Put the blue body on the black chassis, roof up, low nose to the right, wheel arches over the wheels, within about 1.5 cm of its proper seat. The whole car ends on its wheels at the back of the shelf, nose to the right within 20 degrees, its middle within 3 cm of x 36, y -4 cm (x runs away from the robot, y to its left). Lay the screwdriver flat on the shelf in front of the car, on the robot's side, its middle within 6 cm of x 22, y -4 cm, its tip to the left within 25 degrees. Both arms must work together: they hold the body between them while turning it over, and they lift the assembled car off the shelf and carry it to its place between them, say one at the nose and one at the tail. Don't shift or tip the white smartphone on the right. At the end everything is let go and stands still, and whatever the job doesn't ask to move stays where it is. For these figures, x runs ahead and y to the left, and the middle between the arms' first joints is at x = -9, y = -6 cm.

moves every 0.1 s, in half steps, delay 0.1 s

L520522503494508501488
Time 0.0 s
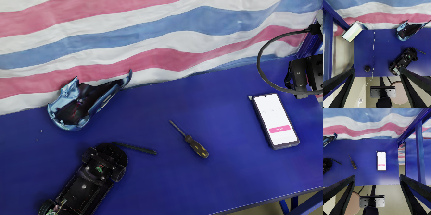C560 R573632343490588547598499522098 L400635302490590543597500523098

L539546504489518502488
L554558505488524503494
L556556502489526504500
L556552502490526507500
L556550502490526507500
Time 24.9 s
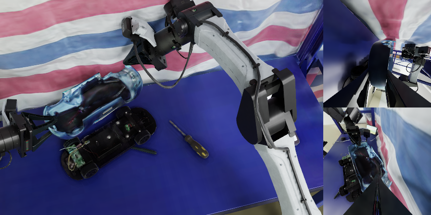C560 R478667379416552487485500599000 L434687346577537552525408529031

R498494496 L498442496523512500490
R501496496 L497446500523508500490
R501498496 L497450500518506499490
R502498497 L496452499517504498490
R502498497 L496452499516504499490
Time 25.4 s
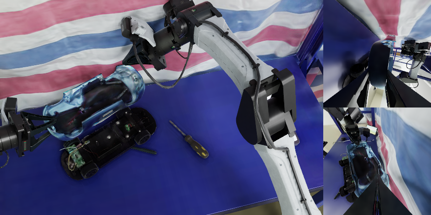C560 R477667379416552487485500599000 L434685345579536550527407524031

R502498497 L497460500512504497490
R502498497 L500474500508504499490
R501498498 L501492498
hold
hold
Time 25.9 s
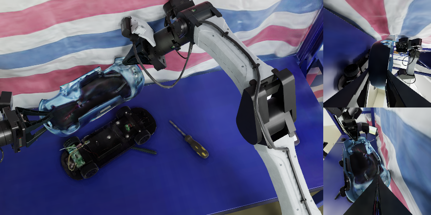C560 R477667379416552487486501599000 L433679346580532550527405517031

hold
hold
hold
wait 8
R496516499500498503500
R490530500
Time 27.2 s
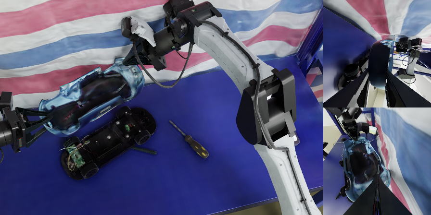C560 R477667379416552487486501599000 L433679345580532550527405517031

R490532497498496503500
R497524498
R503526500
R507530500
R509526502
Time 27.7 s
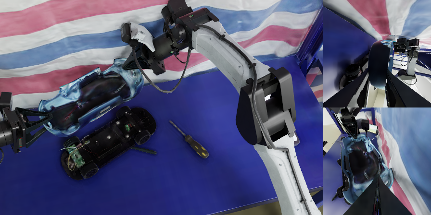C560 R477671379416552486485502599000 L433680346580533551528406518031

R510522503 L504494498
R511522506 L505492496502502494490
R512524504 L505490496502504494490
R515528506 L507490498502504494490
R517528508 L507490498502504494490
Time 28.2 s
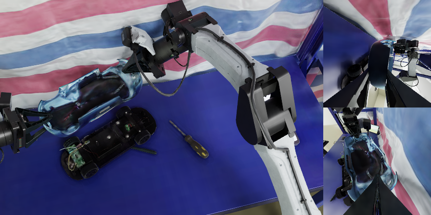C560 R476674378415550484483502598000 L432681346578535551529406520031

R517528508 L505490496502504494490
R516526509 L505492496502504494490
R516526509 L505492496502502494490
R516528509 L504492498
R516528509 L505494496
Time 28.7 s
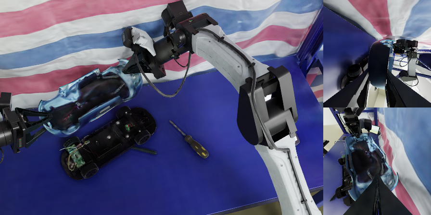C560 R477673377414549484482501598000 L432680346579535551529406519031

R514532508496504495500 L505496496
R513532510498504493500 L505496496
R513530510498504493500 L505494496
R513532510498504493500 L505494496
R513532510498504493500 L504494498
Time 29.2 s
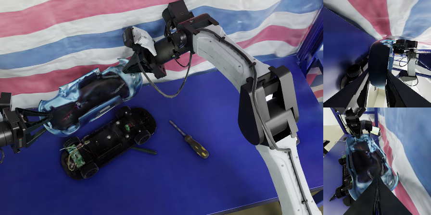C560 R477673377414548483481500598000 L433680346579534551528406519031

R513532510496504492500 L504494498
R512532511496506492500 L504494498
R512532511498506493500 L502494497
R513532510496506492500 L503494500506502502490
R514532508496506492500 L503494500511504506490
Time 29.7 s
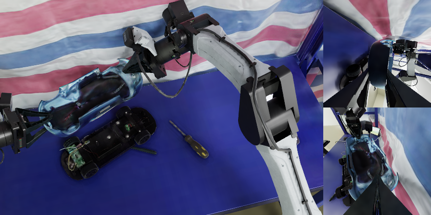C560 R477673377414547483481500598000 L433680346579533551527406519031

R514530508496506492500 L503494500516504509490
R514530508496506492500 L503492500519502512490
R512528507496506492500 L502490501525502516490
R512528507496506492500 L502488501529504522490
R514524508496506495500 L501482506534504525490
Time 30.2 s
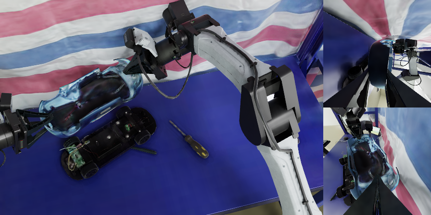C560 R477673376414548483481500598000 L433681346578532553530406512031

R513524510496508495500 L500478507537504530490
R514524511495508496500 L501478508539504532490
R514526511494510495500 L500478510539504532490
R515528514494510495500 L498478513539504532490
R514530515491512496500 L499478514537504530490
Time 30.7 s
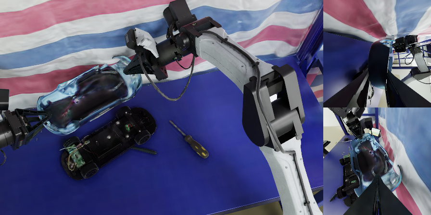C560 R478673376413546484481499598000 L431680348575531558543410493031

R515530516491512496500 L501478516536504532490
R515530516489512494500 L502478514536506532490
R516530519491514496500 L504478515536506532490
R514526521492514497500 L504476518538506533490
R517526520491514498500 L507474518538508533490
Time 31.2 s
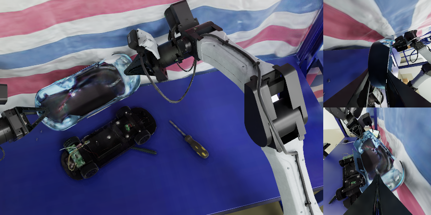C560 R478674376411543485484501599000 L429678351572531563555420476031

R517524520491514498500 L508474519538508533490
R518522523493514500500 L510472520539508532490
R516520525493514500500 L513470520539510532490
R516518525493516500500 L515472516536510532490
R516518525494516501500 L517474518534510531490
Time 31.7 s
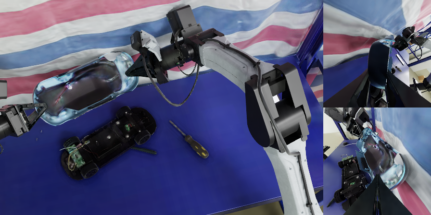C560 R478676377409539486486503599000 L428676354569529567566437459031

R519514524494516501500 L518470519537512530490
R521510526494516501500 L521468518537512530490
R518510526494514501500 L521470516537512530490
R518510526496514502500 L521470516536512532490
R518510526496514502500 L523472512534512531490
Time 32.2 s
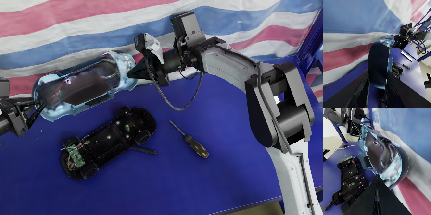C560 R479678377407535488490506599000 L428673356567526569572457446031

R518508526496516502500 L526472512534512531490
R518502526498516503500 L528470509536512532490
R518500523496516505500 L528472506534512531490
R518496519496514505500 L529474502534510531490
R516494515496514505500 L531478498533510530490
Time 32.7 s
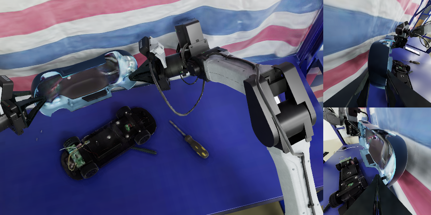C560 R480681377405530490492509599000 L428669357567523571574483435031

R516494512496514505500 L530486493530508527490
R514494511496512505500 L528496489527508528490
R516492509496512505500 L529508484522506527490
R516492509496512505500 L528510483522504527490
R514486505497512508500 L529514482522502527490
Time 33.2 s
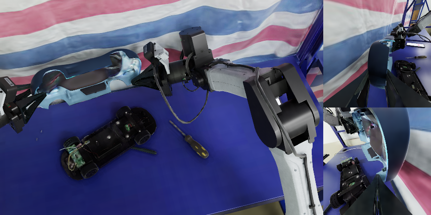C560 R482684375404526492495511599000 L430662356569516571570511429031

R511478506498510509500 L529520482520502527490
R510478503497510508500 L527524480518500526490
R510476503497508508500 L526524482518500526490
R508474499498506509500 L522528484518494529490
R506470492499504512500 L502532497522484531490
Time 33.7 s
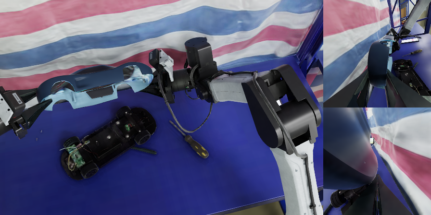C560 R484687373403522496499514599000 L437657349576510564558534426031

R505472486499502512500 L490532503523476532490
R505474484496500512500 L488532506523474532490
R504474481497498510500 L488532506520472533490
R504474478497498510500 L490532507523472532490
R504474478497496510500 L490530507523472532490
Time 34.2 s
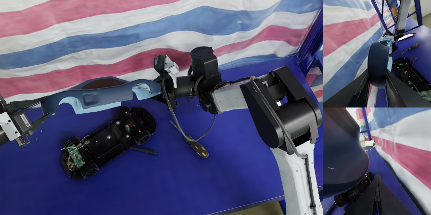C560 R485688370401517498500515599000 L441655342579508560547556431031

R504472478497494510500 L490534507522472531490
R504472478497494510500 L488534509522470531490
R504474478497494510500 L488534509524470531490
R506476479497494510500 L487534510524472531490
R506478479496494509500 L486534512523472530490
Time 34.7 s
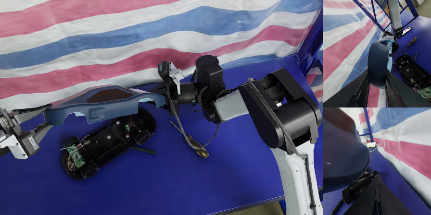C560 R487688366401512497499517599000 L445653335581505559535575444031

R504482481496494509500 L486534512523472530490
R505486484497494508500 L486534512523472530490
R504490485495494506500 L486534515523472530490
R504496485494494505500 L484534518523472530490
R501498488494494505500 L484536521524474528490
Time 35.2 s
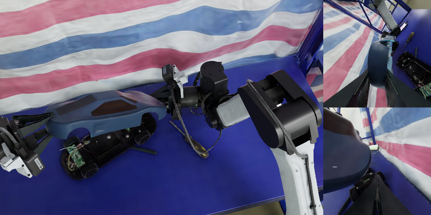C560 R488686362400507495497518598000 L447651329583504556522589460031

R500502490495496504500 L483538522524474528490
R500506493495496504500 L482542524522474527490
R500510493493496502500 L481538526522474527490
R496514495493496502500 L480538530522474527490
R495518496493496500500 L478538533524474525490
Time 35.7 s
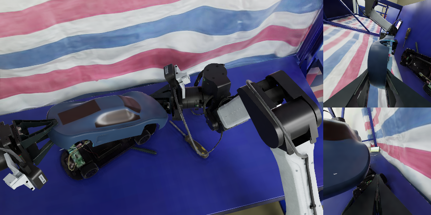C560 R489684361400503494495517598000 L449651325586503551508598480031

R496518499493496500500 L474542538524474525490
R494514501496496499500 L474542541522474524490
R509518502487496500500 L473542545513472520490
R523520502480496500500 L471542551503468512490
R536520505471496498500 L469542554496464509490
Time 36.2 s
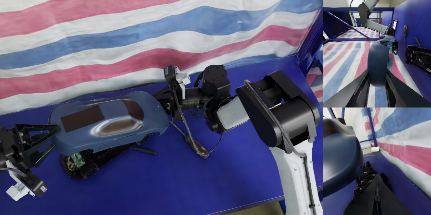C560 R489685361400503494494521598000 L450651322589503545497600499031

R544520505468498496500 L468542559492462507490
R539516502471496498500 L467540560491460506490
R531512498476496499500 L467540560489460504490
R524508498480496500500 L467534558491460506490
R520510497481496498500 L469526554494462505490
